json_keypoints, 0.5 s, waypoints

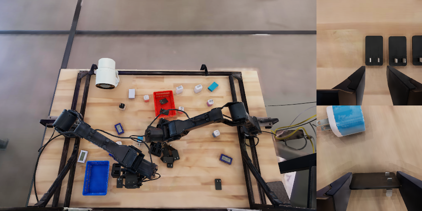R -37 27 19, 13 39 -91, 95 -31 0, 50. L -225 116 70, -26 0 -96, 1 100 0, 23. Camera -302 15 1041, 41 -1 -91, 0 -100 1
{"right": {"points": [-52.5, -19.7, 127.9, -70.5, 38.2, 18.6, -4.1, 16.5, 18.5]}, "left": {"points": [-193.5, 115.4, 185.3, -225.0, 137.4, 69.5, -225.3, 94.2, 69.5]}}

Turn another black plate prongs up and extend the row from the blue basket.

{"right": {"points": [-52.9, -23.7, 145.0, -68.0, 33.2, 35.8, -8.0, 13.8, 35.6]}, "left": {"points": [-193.4, 115.3, 185.3, -224.8, 136.9, 69.5, -225.1, 94.5, 69.5]}}
